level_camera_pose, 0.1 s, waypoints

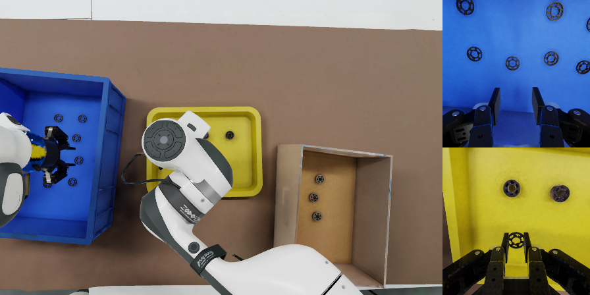R -76 797 38, -1 100 -2, 99 1 12, 23. L -371 771 35, 5 100 -1, -1 1 100, 40. Camera 862, 4 100 8, 100 -4 0
R481699260499600498599501512023 L407693259505600499499501600040

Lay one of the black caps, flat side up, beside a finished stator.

R478702261500600499599500512000 L403698257502600500497500600040
